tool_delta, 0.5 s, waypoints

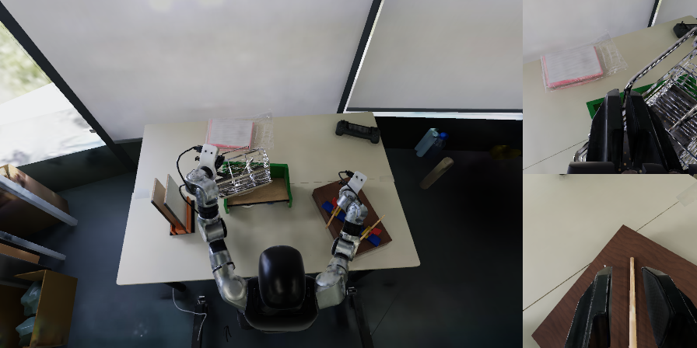R 337 1038 522, 33 64 69, 84 14 -53, 21. L -151 831 530, 35 45 82, 93 -3 -38, 4. Camera 1175, -2 87 49, 100 2 0

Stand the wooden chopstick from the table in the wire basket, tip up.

R484507516517476517501 L466553542476500517496
